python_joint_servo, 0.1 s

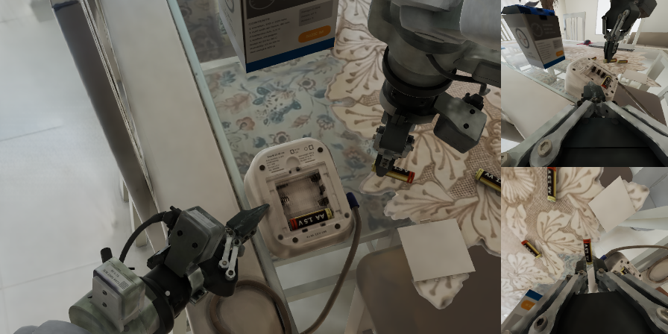R joints -109 -78 36 82 -72 31 40, 546 -232 55, 4 4 -100, -79 61 -1, 13. L joints 31 -56 18 -101 -38 16 16, 534 -83 56, 49 -84 -23, -86 -51 -1, 0. Camera 122 67 815, 52 -17 -84, -31 -95 0
right.servo_j([-1.897, -1.364, 0.630, 1.427, -1.256, 0.537, 0.691])
right.gripper.move(0.013)
left.servo_j([0.540, -0.976, 0.322, -1.764, -0.669, 0.283, 0.277])
left.gripper.move(0.000)

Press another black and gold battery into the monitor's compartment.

right.servo_j([-1.806, -1.327, 0.638, 1.520, -1.330, 0.417, 0.692])
right.gripper.move(0.000)
left.servo_j([0.542, -0.975, 0.332, -1.759, -0.669, 0.303, 0.276])
